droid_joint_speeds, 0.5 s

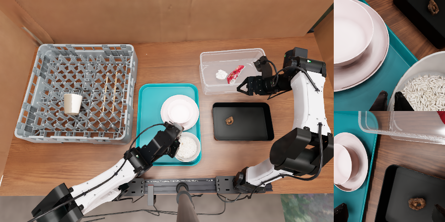R joints -18 103 93 -77 -33 -24, 359 -273 212, 23 49 -84, 18 -87 -46, 68. L joints -51 65 23 1 -1 -14, 196 2 116, 47 -59 -66, -66 -73 18, 9. Camera 38 30 914, 32 2 -95, -3 -100 -3

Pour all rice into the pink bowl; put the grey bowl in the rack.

[0.00, 0.00, 0.00, 0.00, 0.00, 0.00, 0.27, 0.38, 0.36, 0.54, -0.43, 0.24, 0.72, 1.00]
